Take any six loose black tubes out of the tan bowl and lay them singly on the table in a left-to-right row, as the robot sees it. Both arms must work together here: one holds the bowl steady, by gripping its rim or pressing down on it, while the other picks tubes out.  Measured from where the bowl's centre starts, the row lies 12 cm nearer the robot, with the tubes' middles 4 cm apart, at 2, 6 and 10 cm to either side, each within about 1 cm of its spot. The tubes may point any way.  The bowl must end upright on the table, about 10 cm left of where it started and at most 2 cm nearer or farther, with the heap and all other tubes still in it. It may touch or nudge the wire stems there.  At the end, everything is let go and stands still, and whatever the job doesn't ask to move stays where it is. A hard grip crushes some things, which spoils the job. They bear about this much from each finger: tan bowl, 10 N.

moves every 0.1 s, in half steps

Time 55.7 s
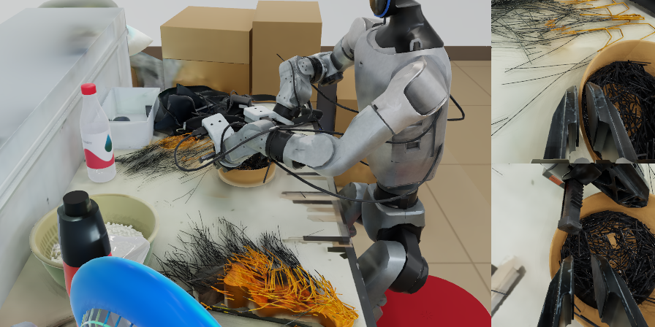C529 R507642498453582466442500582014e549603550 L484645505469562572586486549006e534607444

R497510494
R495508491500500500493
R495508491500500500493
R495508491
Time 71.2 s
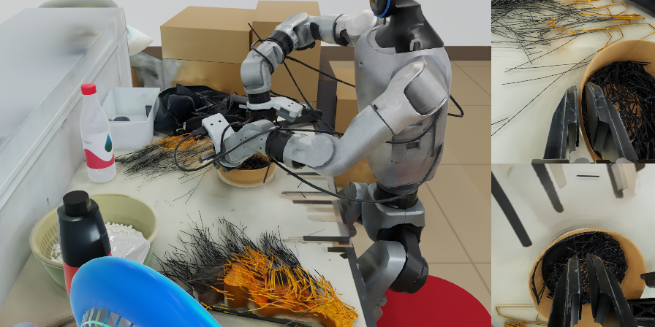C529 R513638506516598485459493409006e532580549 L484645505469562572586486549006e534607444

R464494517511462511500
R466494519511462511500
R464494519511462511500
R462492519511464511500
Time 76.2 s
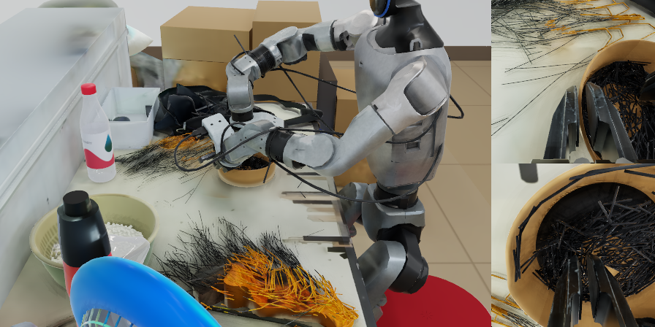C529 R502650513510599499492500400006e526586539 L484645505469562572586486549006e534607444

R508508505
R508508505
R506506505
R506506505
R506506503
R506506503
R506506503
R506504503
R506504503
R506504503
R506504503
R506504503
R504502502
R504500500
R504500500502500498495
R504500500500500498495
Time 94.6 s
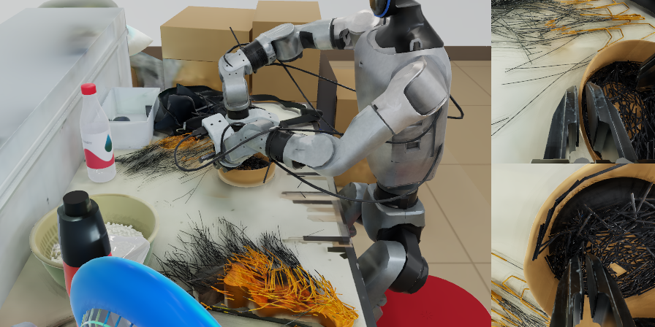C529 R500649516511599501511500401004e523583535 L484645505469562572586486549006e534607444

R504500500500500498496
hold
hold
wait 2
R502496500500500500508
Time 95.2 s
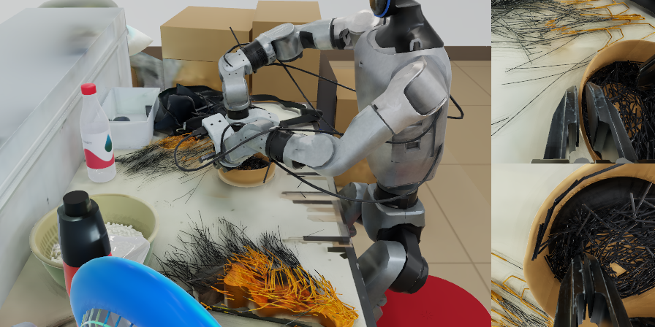C529 R500649516511599501510500401001e523583536 L484645505469562572586486549006e534607444

R502490500
R502482500
R498474500
R495466491
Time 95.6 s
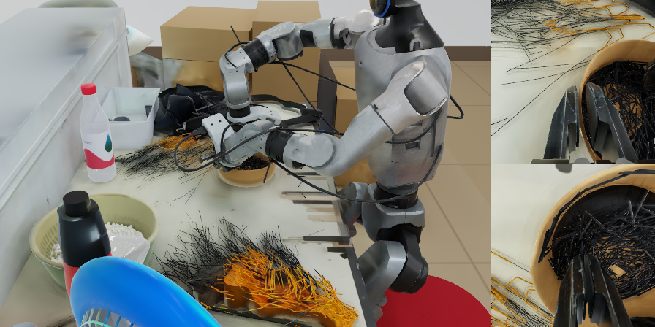C529 R501648517512599502510500401001e523582537 L484645505469562572586486549006e534607444

R493460485
R495464486
R493476489
R493484493
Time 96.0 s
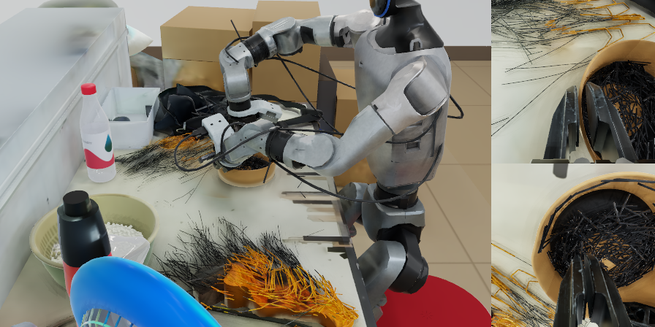C529 R501644516513599502510500401001e523580537 L484645505469562572586486549006e534607444

R490488495
R490490495
R490490495
R490490495
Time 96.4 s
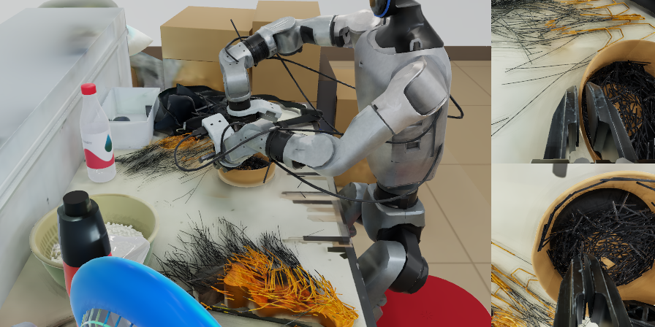C529 R501643515512599502510500401001e523580537 L484645505469562572586486549006e534607444

R492492495
R496494498
R496496500
hold
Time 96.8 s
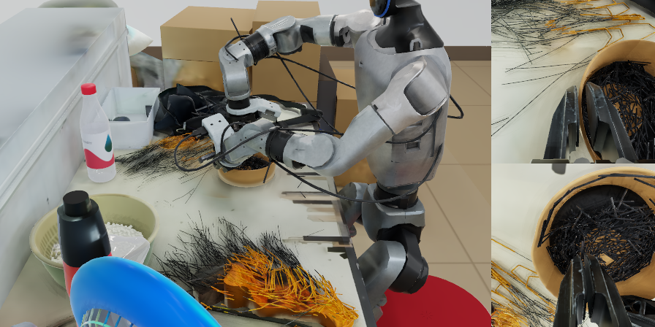C529 R500643515511599501510500401001e523579538 L484645505469562572586486549006e534607444

hold
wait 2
R504488498
R508478499
R512470497
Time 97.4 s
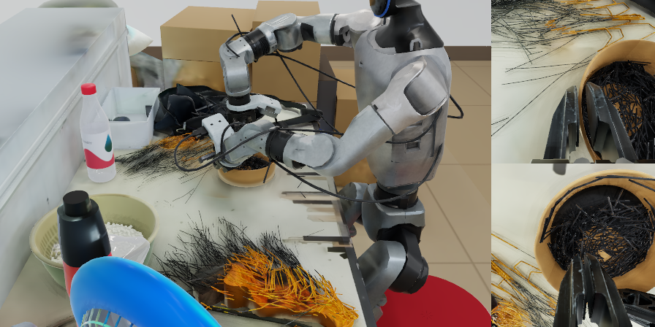C529 R500640515510599501511500401001e524578539 L484645505469562572586486549006e534607444

R514472499
R524482498
R532494497
R537500495
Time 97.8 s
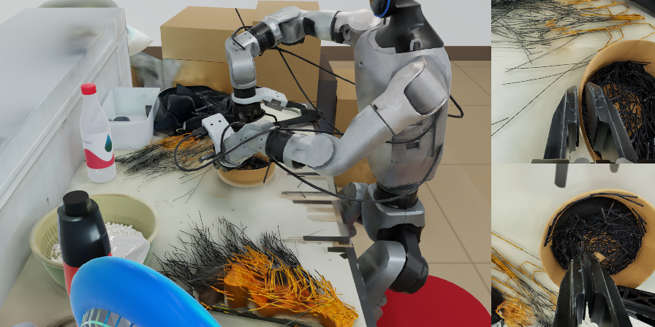C529 R504636515510599501511500401001e525575542 L484645505469562572586486549006e534607444

R539502496
R530502499
R530504497
R534504499
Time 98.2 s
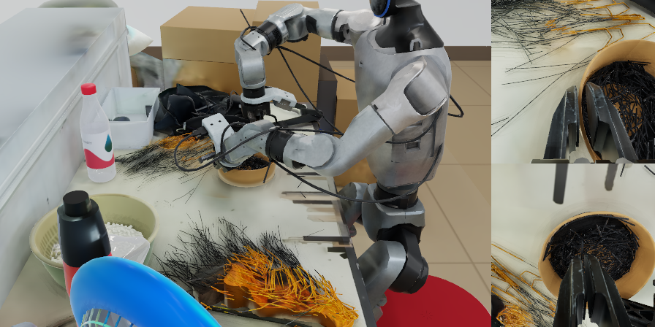C529 R509636515510599501511500401001e528574545 L484645505469562572586486549006e534607444

R538504500
R538504498
R531504495
R528504497
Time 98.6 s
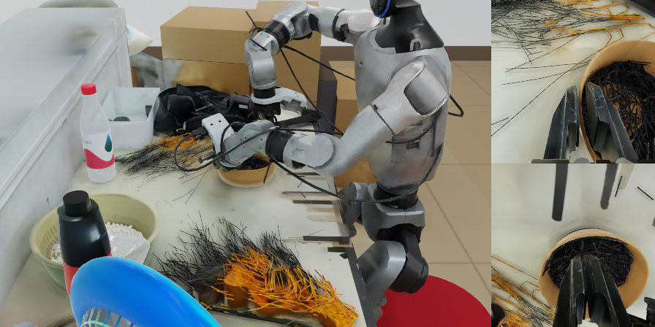C529 R514636514510599501511500401001e530573548 L484645505469562572586486549006e534607444

R532504499
R536504499
R536502499
R528502499
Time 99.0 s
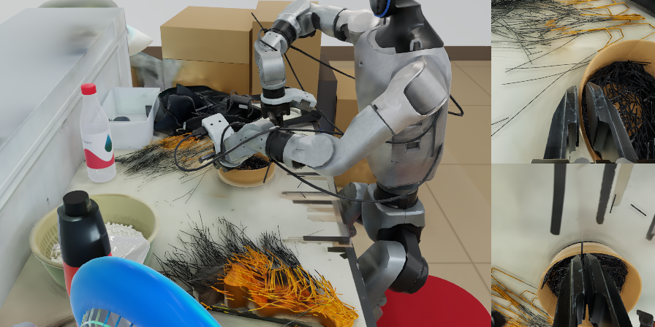C529 R520636514511599500510499401001e532573550 L484645505469562572586486549006e534607444

R528508499
R530514499
R534516501
R534516501
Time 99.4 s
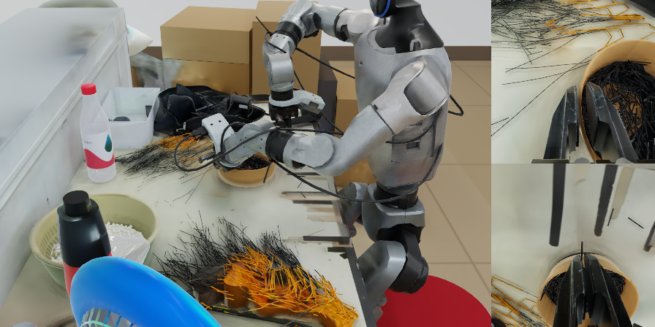C529 R524637514510599501510500401001e534574552 L484645505469562572586486549006e534607444

R528512501e511516509
R524518500e507520507
R518522500
R518524500
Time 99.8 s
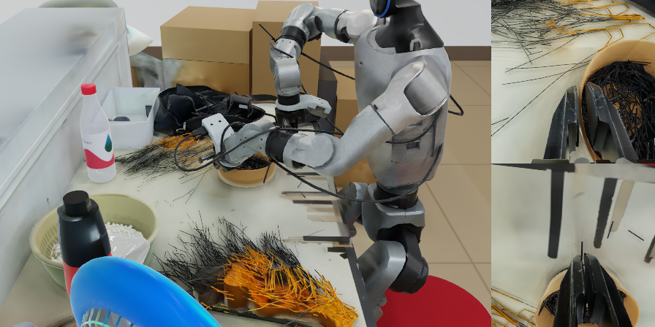C529 R528640514510599501510500401001e536576553 L484645505469562572586486549006e534607444

R520524500
R520522500
R518520500
R516520499
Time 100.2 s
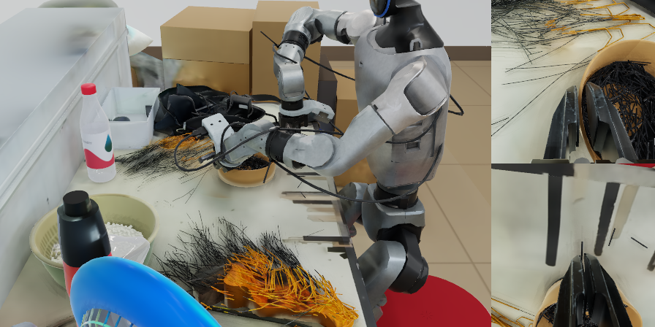C529 R529643514509600501510500401001e536578553 L484645505469562572586486549006e534607444

R514520501
R514520501
R512520503
R512520503
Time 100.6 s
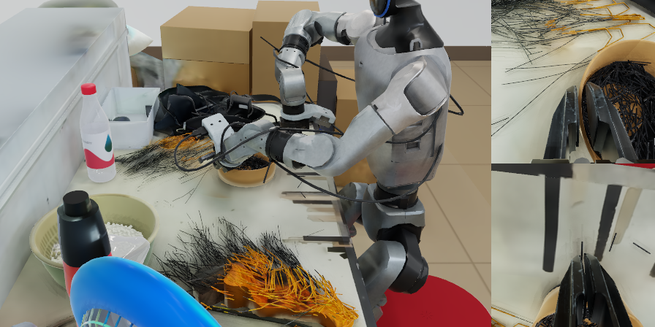C529 R530646514509600501510500401001e536580553 L484645504469562572586486549006e534607444

R512518503
R512516501
R512516501
R512516503
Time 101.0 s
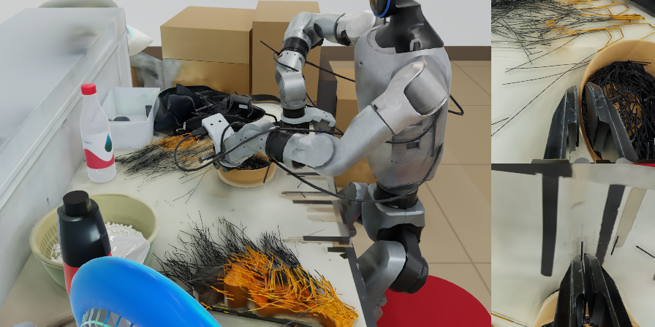C529 R530648513509600501510500401001e536581552 L484645504469562572586486549006e534607444

R512516503
R514516503
R514516503
R512516503
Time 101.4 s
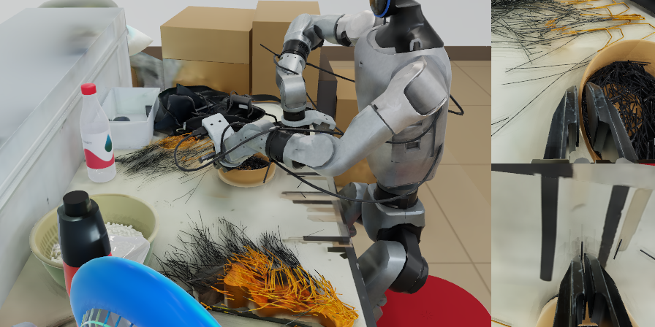C529 R530649514509600501510500401001e536582552 L484645504469562572586486549006e534607444

R510516501
R512516501
R512512503
R512508503
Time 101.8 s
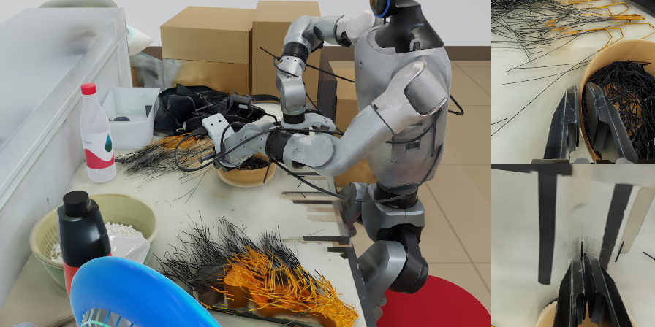C529 R530651513509600501510500401001e536583552 L484645504469562572586486549006e534607444

R512506503
R512506503
R512506503
R510504501
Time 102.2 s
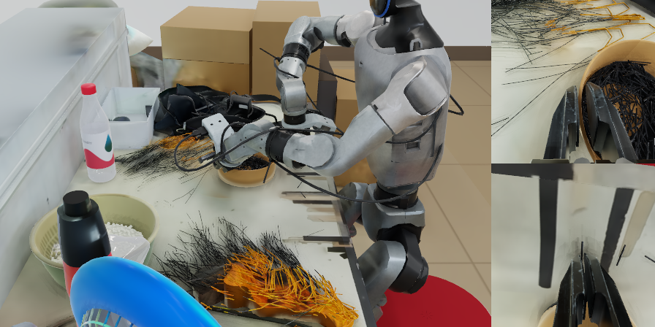C529 R531651514510599501510500401001e536583552 L484645504469562572586486549006e534607444

R506504501500500498514
R504502500500500498514
R502502500500500498508
hold
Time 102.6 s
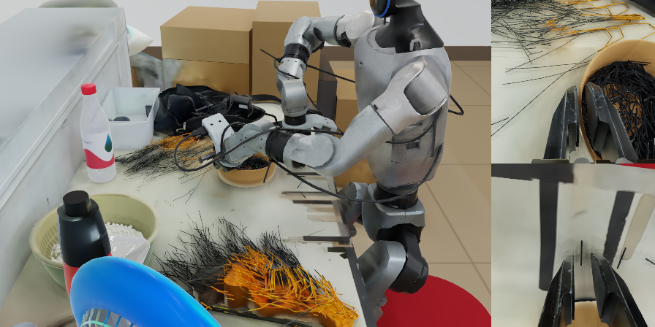C529 R532652514511599501510500401014e536583552 L484645504469562572586486549006e534607444

hold
hold
hold
R500488500500502500500
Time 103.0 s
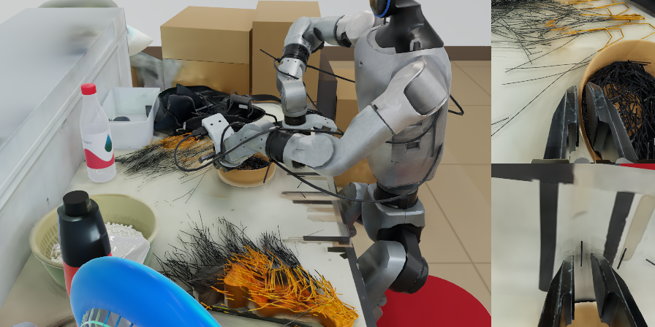C529 R532652514511599501510500400014e536583552 L484645504469562572586486549006e534607444

R498476500500504498500
R496466498500506498500
R494464497500508498500
R496470498498506498500
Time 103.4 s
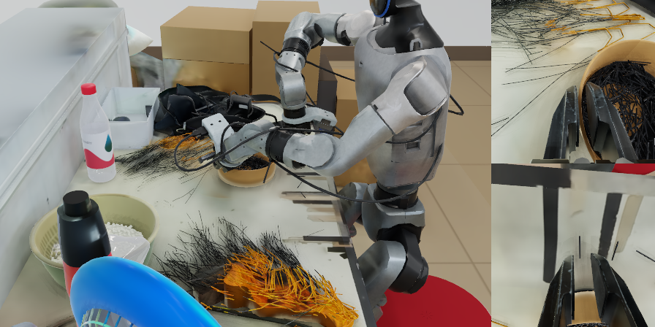C529 R532647514513599500506500400014e536581553 L484645504469562572586486549006e534607444

R490472499498512498493
R486472501498516496493
R482468500499518494500
R482470502499518494500
